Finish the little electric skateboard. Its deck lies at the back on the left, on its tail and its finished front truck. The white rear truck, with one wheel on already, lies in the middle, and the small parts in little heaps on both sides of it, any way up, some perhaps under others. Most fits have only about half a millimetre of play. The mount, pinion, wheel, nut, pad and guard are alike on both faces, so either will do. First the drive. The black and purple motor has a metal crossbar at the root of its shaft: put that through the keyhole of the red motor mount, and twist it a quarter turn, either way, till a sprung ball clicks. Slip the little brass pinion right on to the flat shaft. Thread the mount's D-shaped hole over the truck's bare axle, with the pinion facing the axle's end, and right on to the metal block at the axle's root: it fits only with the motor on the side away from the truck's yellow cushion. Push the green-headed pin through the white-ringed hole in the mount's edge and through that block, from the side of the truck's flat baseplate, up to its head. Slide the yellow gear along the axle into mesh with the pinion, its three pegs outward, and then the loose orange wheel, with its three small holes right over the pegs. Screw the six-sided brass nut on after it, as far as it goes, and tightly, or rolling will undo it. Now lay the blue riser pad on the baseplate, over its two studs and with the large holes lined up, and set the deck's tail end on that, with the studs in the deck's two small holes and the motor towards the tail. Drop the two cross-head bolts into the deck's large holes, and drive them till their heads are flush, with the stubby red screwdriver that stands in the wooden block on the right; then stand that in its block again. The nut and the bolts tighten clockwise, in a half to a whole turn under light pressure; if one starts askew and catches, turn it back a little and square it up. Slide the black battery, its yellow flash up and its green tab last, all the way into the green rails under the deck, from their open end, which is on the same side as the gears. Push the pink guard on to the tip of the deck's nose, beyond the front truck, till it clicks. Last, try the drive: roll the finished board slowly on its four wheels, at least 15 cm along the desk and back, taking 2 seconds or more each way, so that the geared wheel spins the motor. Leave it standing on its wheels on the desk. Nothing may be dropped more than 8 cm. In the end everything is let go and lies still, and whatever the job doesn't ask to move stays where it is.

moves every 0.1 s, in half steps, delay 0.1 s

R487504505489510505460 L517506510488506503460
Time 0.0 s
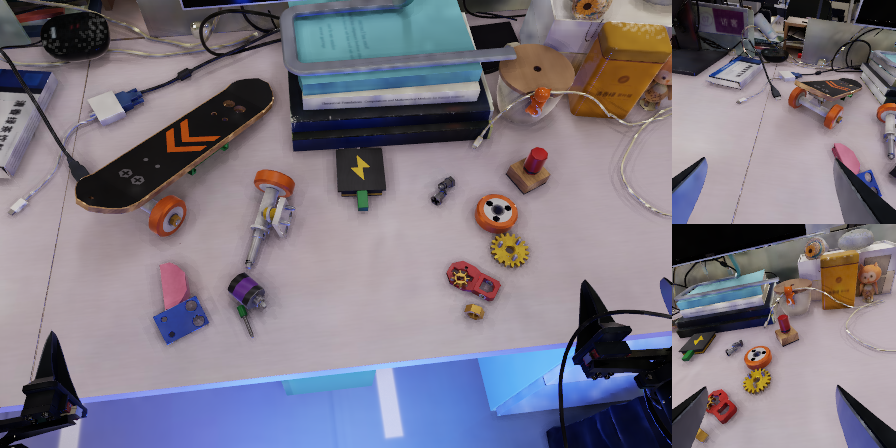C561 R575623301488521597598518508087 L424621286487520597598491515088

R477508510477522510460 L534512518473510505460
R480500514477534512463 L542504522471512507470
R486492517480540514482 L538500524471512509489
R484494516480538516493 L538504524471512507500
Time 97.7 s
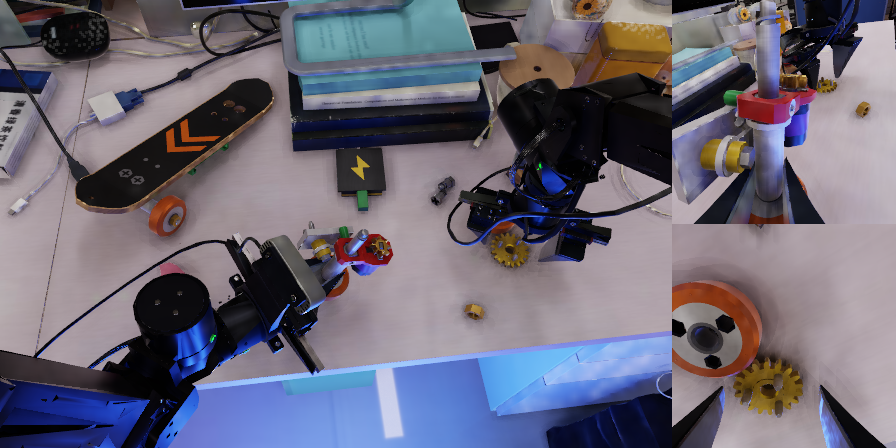C561 R558650323503600498593497463064 L502634311579519558555520419018

R500512500
R500510500
R500504500
hold
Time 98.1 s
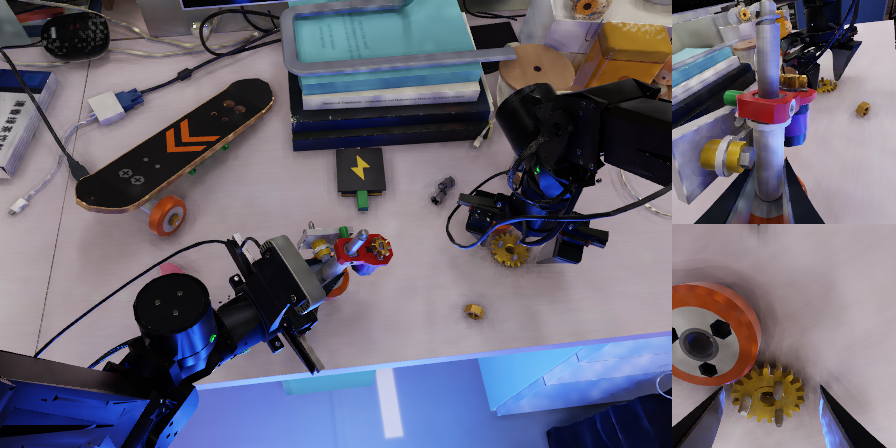C561 R558651323503600498593497463064 L502634311579519558555520419018

R500502502500500500460
R500502502500500500460
R500502498500500500460
R500502498500500500460
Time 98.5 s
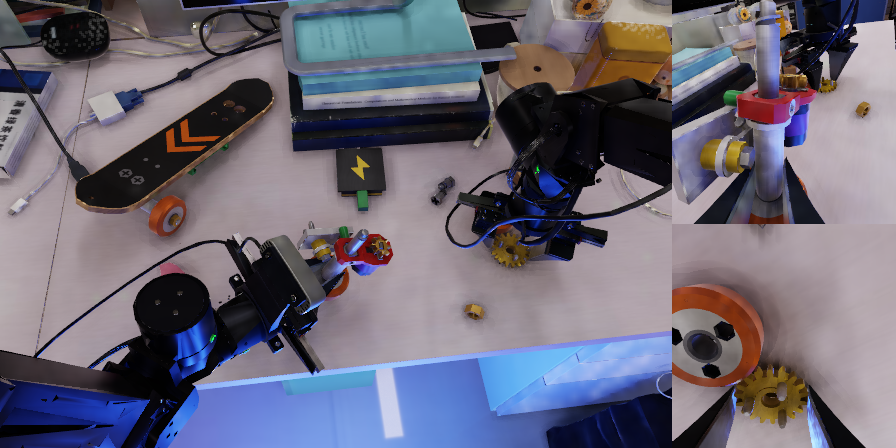C561 R557651324502600499593498463047 L502634311579519558555520419018

R500502498500500500460
R500502498500500500460
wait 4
R492464497500504500490
R483426492500508502490
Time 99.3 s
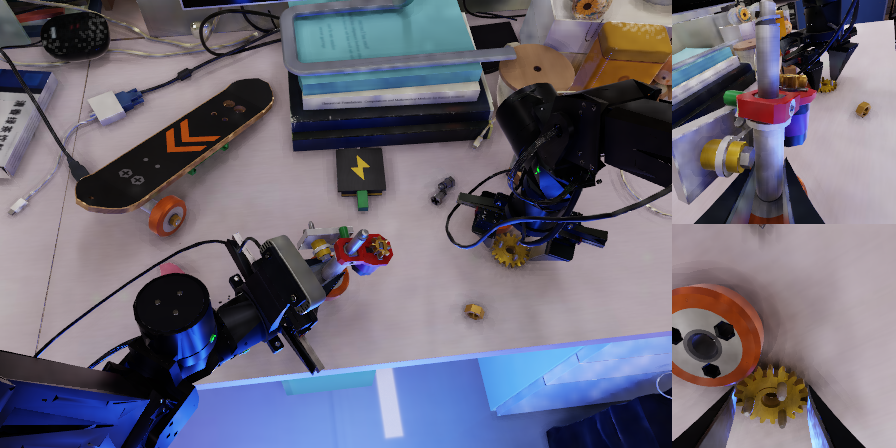C561 R557651323503600498593497462047 L502634311579519558555520419018

R449406485501518508490
R420408478503528514490
R405416466498534516490
R405416466498538516490
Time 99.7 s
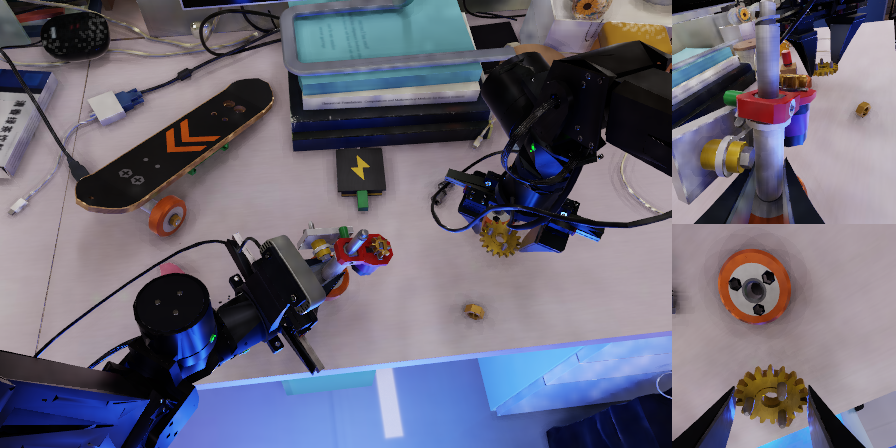C561 R545635320498600499587501450047 L502634311579519558555520419018

R407414468500540516490
R407414466500540518490
R407414466500540518490
R409414466500538518490
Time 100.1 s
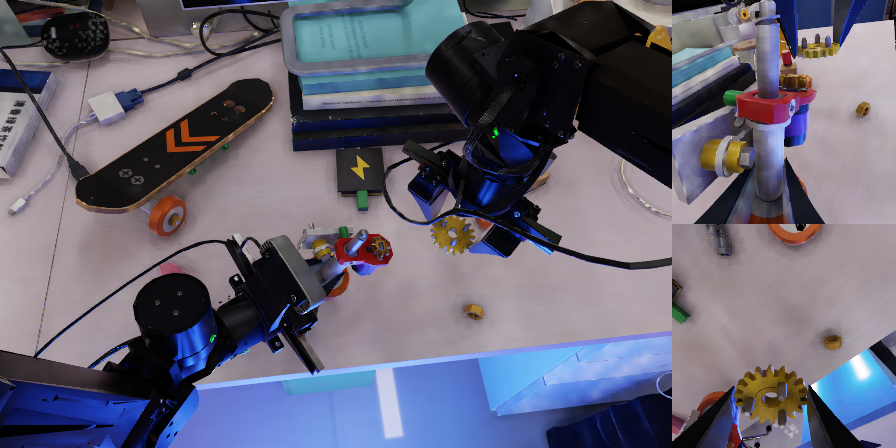C561 R528621314489599501572509432047 L502634311579519558555520419018

R409414466500538516490
R409416466498540516490
R434450473497530512490
R463480484497518508490
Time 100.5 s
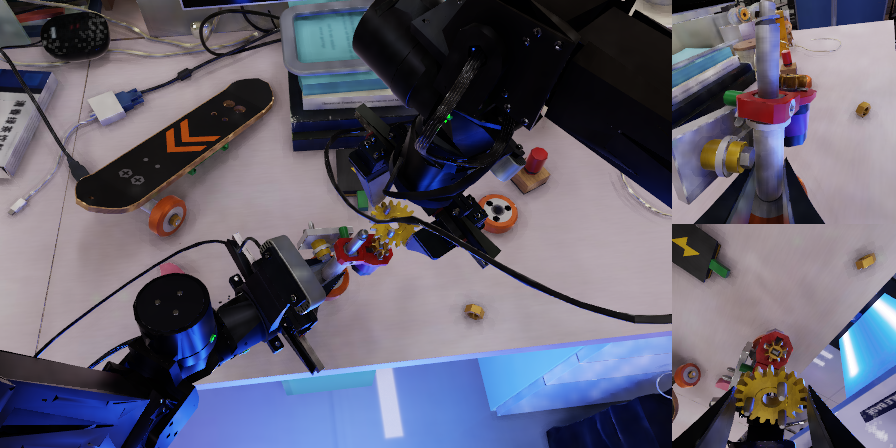C561 R511607309482598506556515418047 L502634311579519558555520419018

R481496494498510504490
R480492496502506504490
R478490496503506506490
R478490498503506506490
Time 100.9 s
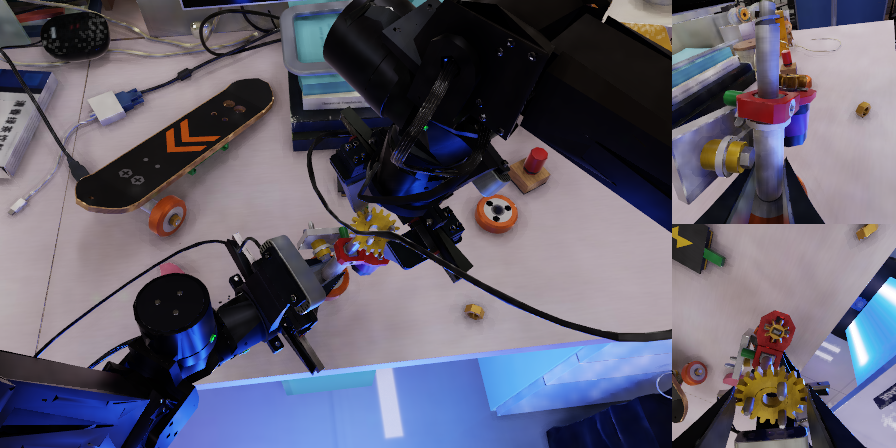C561 R509608308481598505551514415047 L502634311579519558555520419018

R480490500501506506490
R484490498
R488490499
R492488499
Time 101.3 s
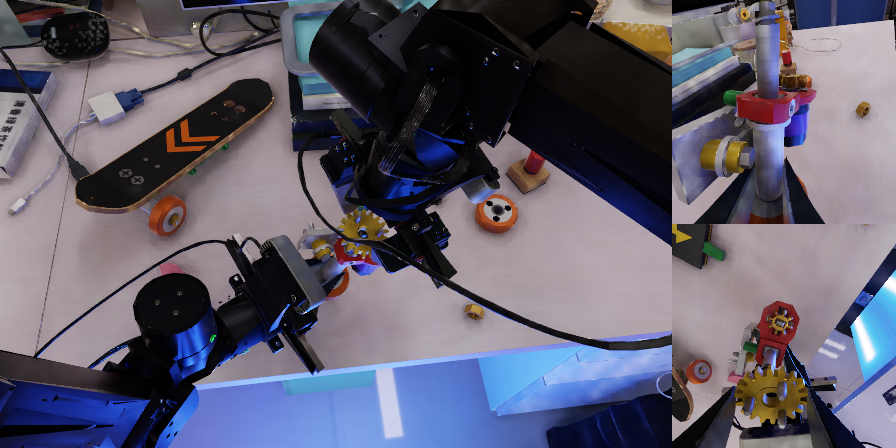C561 R507609307481598506548514414047 L502634311579519558555520419018

R494488501
R494488501
R494488501
R494492499
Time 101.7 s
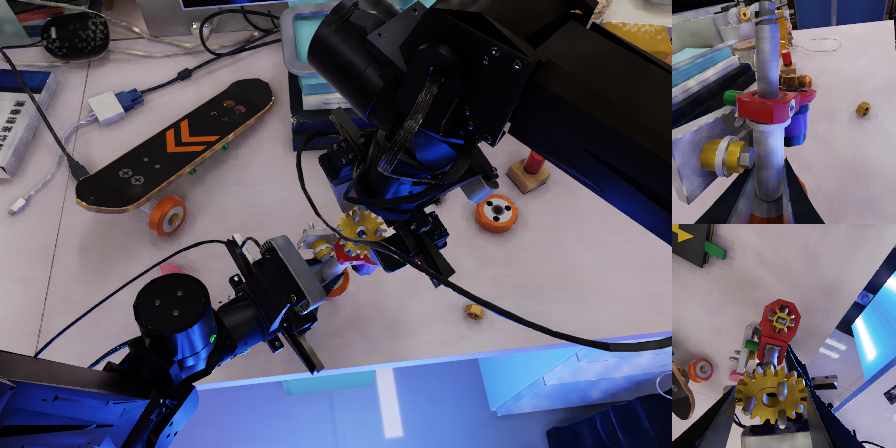C561 R506608308480598506548515414047 L502634311579519558555520419018

R496494498
R498496498
R498496500
hold
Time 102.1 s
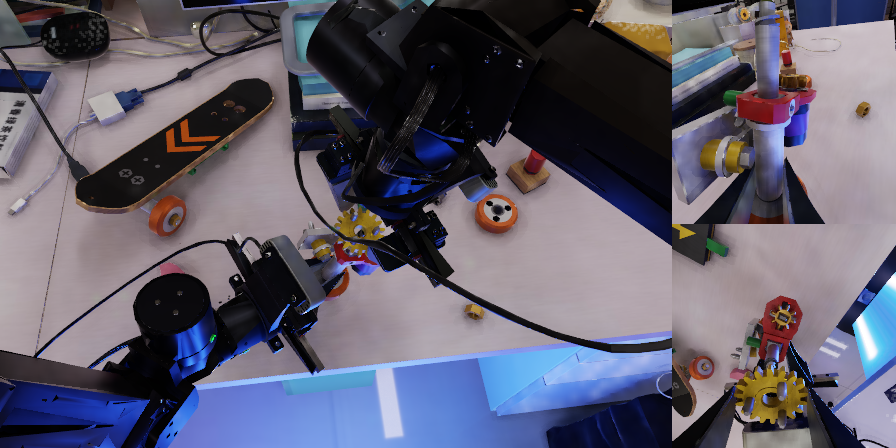C561 R506608308479598506548516414047 L502634311579519558555520419018

hold
hold
hold
R506502503497502506490
R510506505495502512490
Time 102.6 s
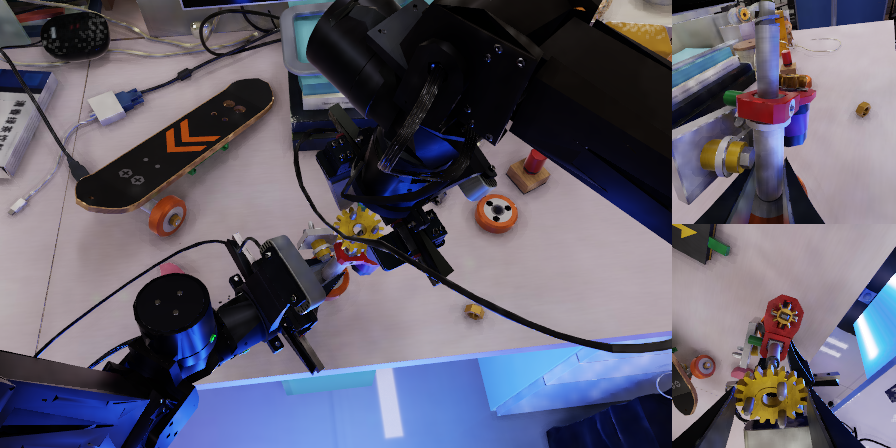C561 R506607307478597506548516414047 L502634311579519558555520419018

R511508509492504515490
R505506509495502510490
R502506504495500510490
R504510502495500512490
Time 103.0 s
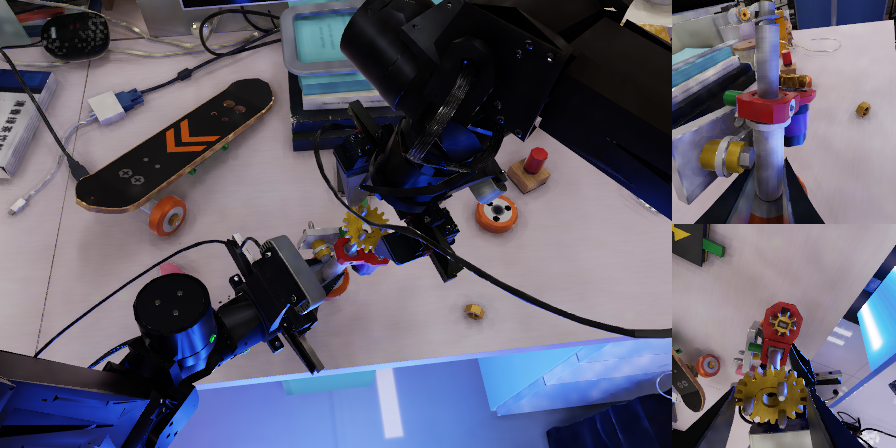C561 R507608309471596503544516412047 L502634311579519558555520419018

R506510505495502510490
R501504506
hold
hold
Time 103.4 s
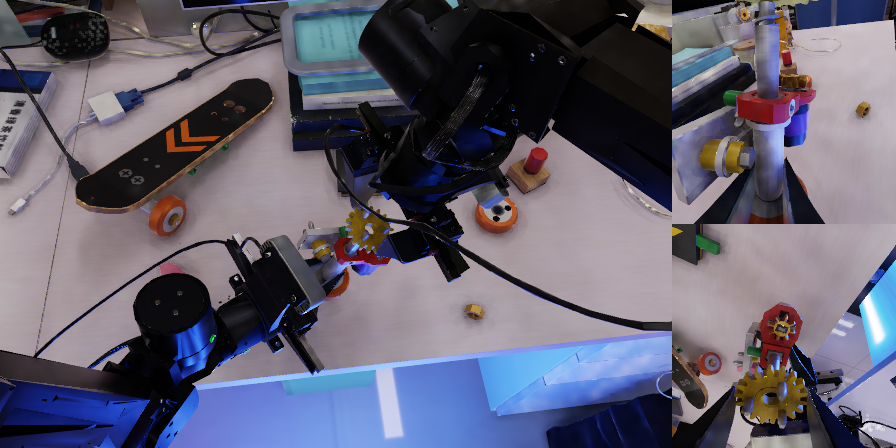C561 R508609309468595501542515411047 L502634311579519558555520419018

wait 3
R500502500
R498506500
R496510502
R494512501
R494512499
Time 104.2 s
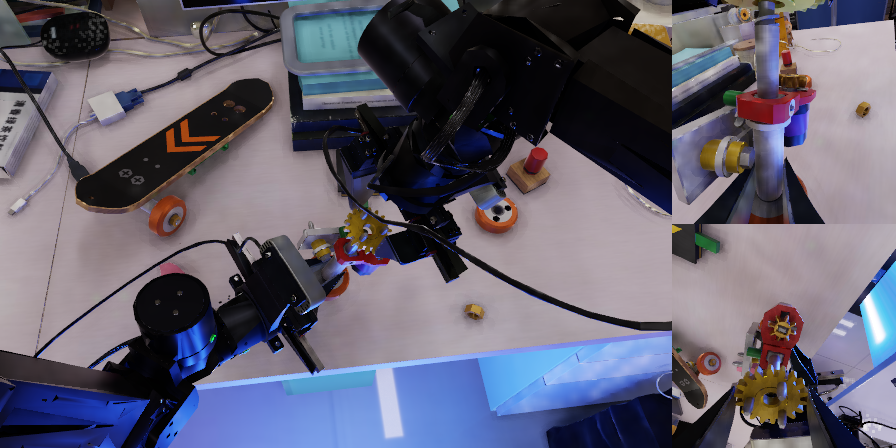C561 R508610310467594501543516411047 L502634311579519558555520419018

R494514499
R494514499
R496510500
R496506500
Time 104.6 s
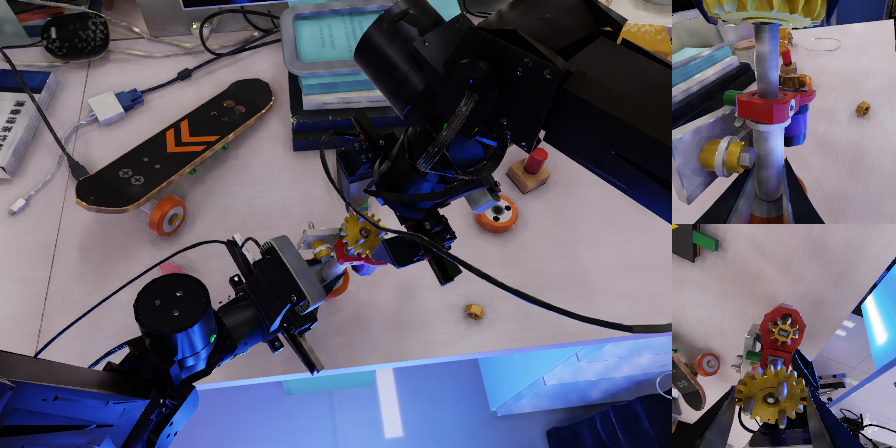C561 R507612310467594501543516411047 L502634311579519558555520419018

R498506500
R498504500
R498504498
R498504498
R498504500
hold
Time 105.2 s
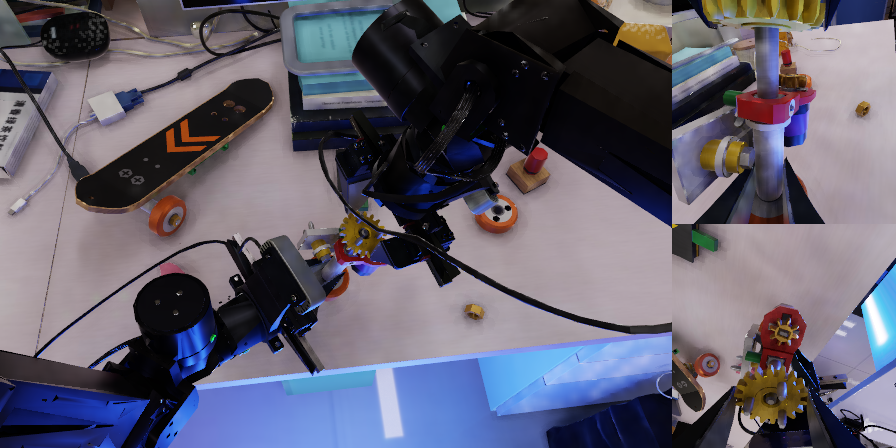C561 R507613310467595501543516411047 L502634311579519558555520419018

hold
hold
R498508500
R494516499
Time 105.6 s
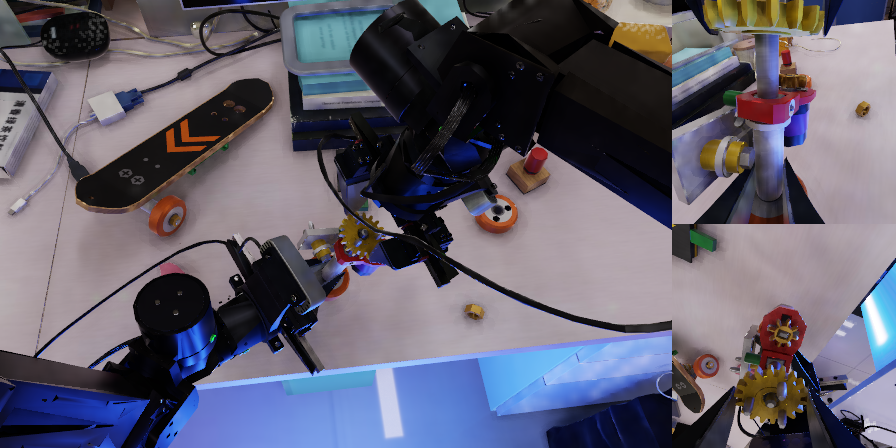C561 R507613310468595501543516411047 L502634311579519558555520419018

R492520499
R492520499
R494514499
R496510500
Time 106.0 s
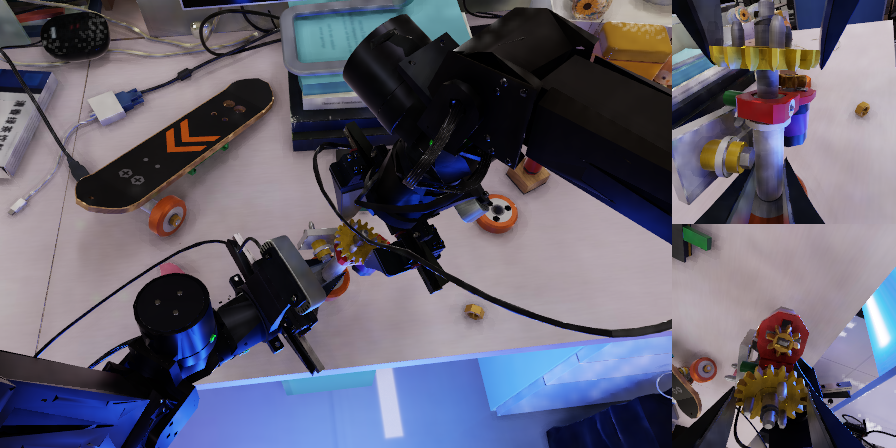C561 R505617310468595501543516411047 L502634311579519558555520419018

R496510500
R496508500496508502490
R496506500492514501490
R498504500496508500490
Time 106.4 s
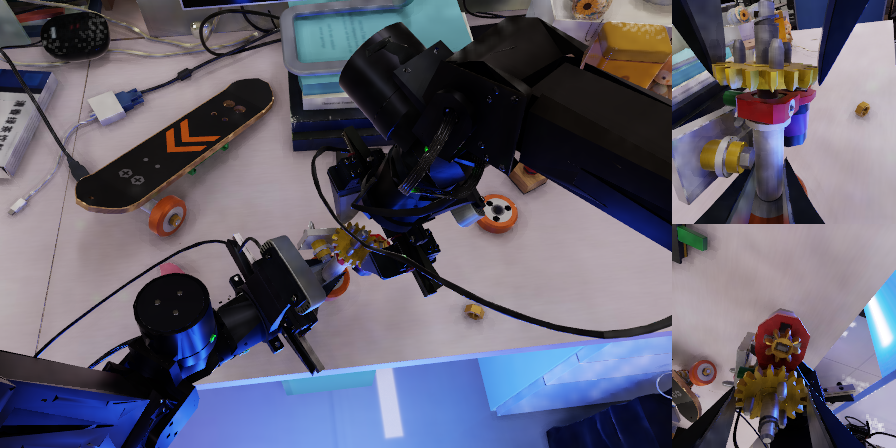C561 R505618310468595501539514409047 L502634311579519558555520419018

R498502500500498500490
R500500500504486500490
R500502498508478501490
R498502498506482501490
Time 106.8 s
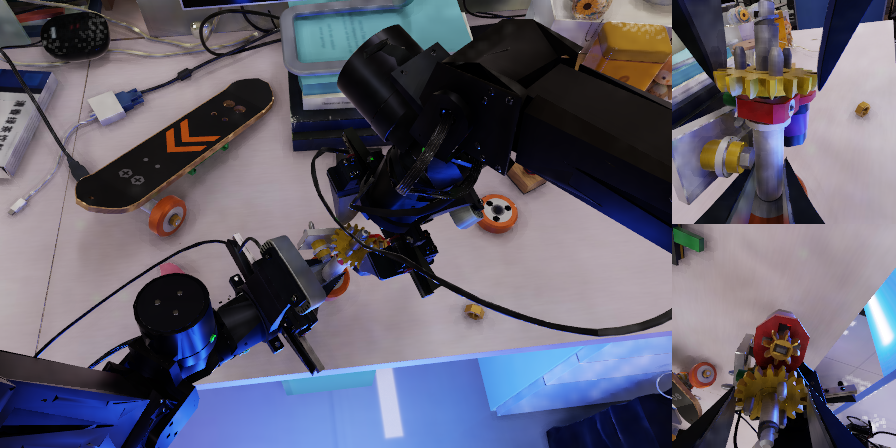C561 R505619310468595501544515411047 L502634311579519558555520419018

R498502498504490500490
R498504498498502500490
R496508500496510500490
R496506498496508500490
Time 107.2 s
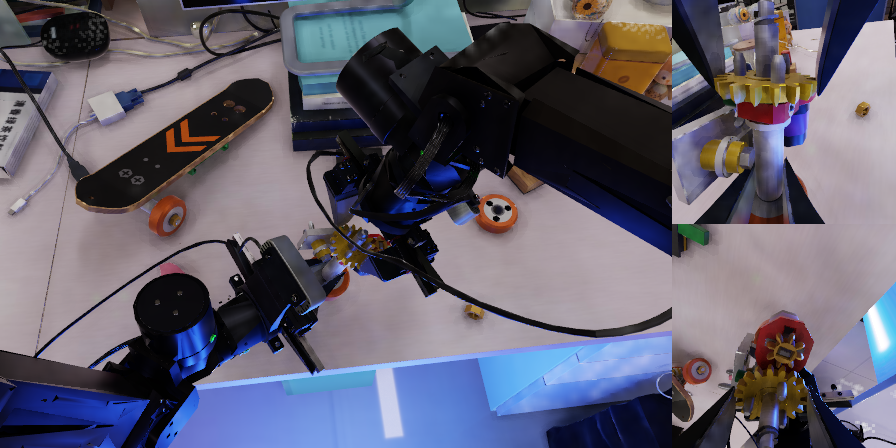C561 R504619310468595501544516412047 L502634311579519558555520419018

R498504498
R498504498
R498504498
R498502498
R498502498
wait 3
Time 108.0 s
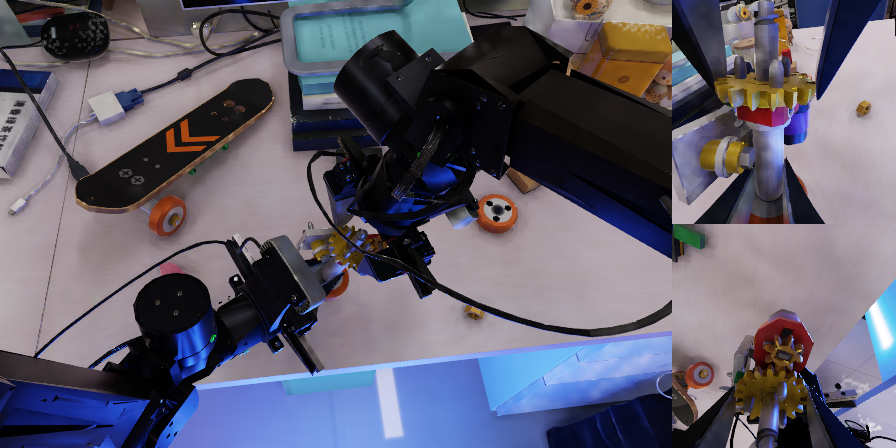C561 R504620310468595501543515411047 L502634311579520558555519419018

R500500498500500502514
R500500498500500502508
R500500498500500502506
R504498502
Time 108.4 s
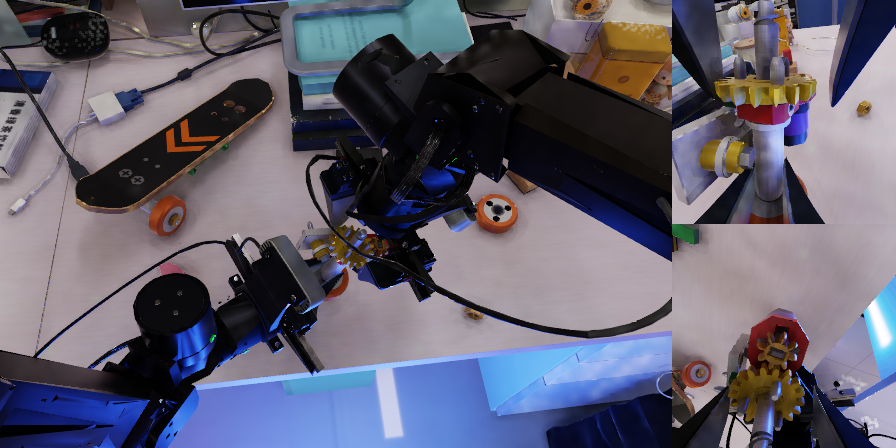C561 R504620309467594499543515411056 L502634311579519558555520419018

R504498504
R504498504
R516462504
R528428503
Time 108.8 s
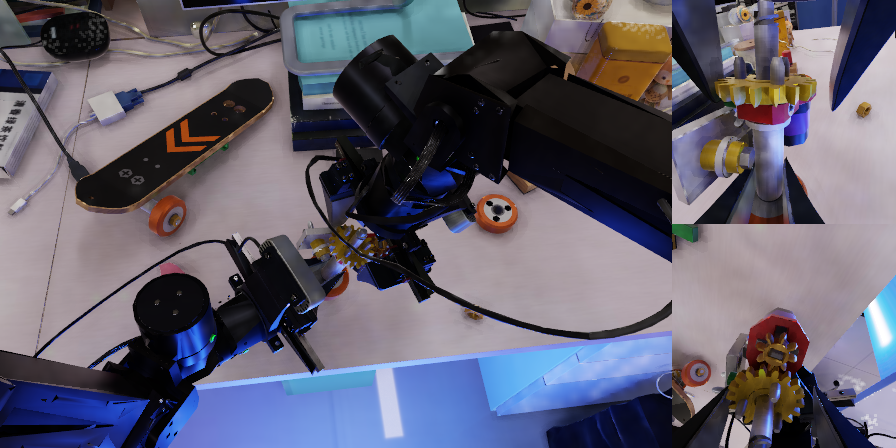C561 R504619309467594499543514411056 L502634311579519558555520419018

R551436513501500494513
R568468521499498488513
R556494518497498488507
R550516521499498488500
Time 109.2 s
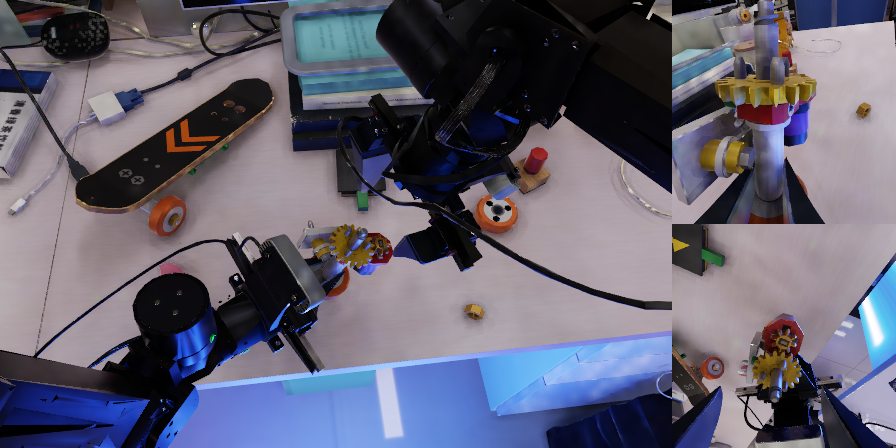C561 R514609313471596501542514410067 L502634311579519558555520419018

R549534527499496488500
R559544534497496486500
R560544539499496486500
R559542536499496486500
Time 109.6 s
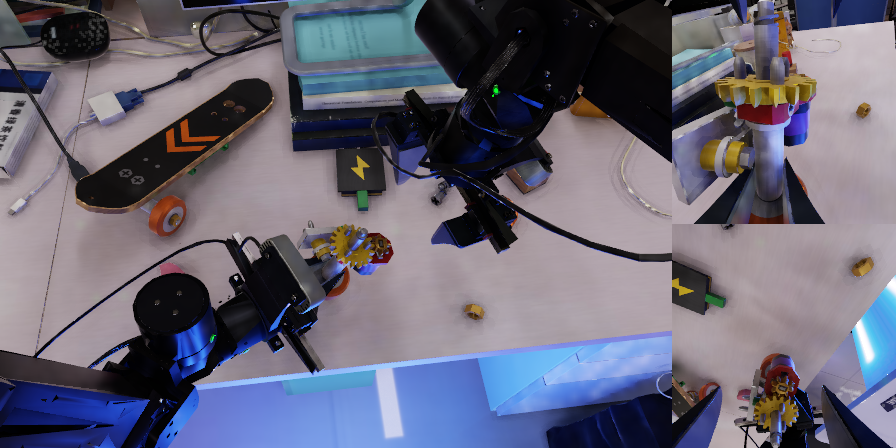C561 R524615318477597500543510410067 L502634311579519558555520419018

R558542538501496486500
R558542538501496486500
R559542536499498486500
R561542537500498484500
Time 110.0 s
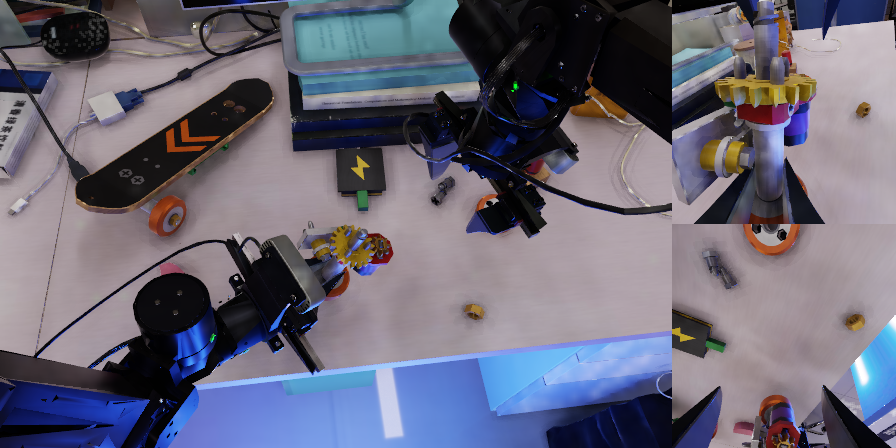C561 R535623325485599500544506410067 L502634311579519558555520419018

R561544537500496484500
R559542536499496486500
R553538534499496488500
R540526524501496490500
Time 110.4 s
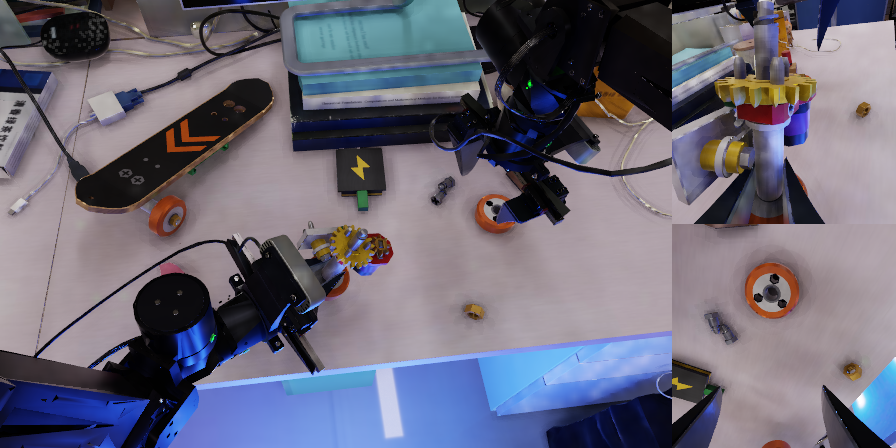C561 R546630332494600499545501411067 L502634311579519558555519419018

R530524519501498492500
R522524516501498494500
R521528512499498494500
R519522510501498494500
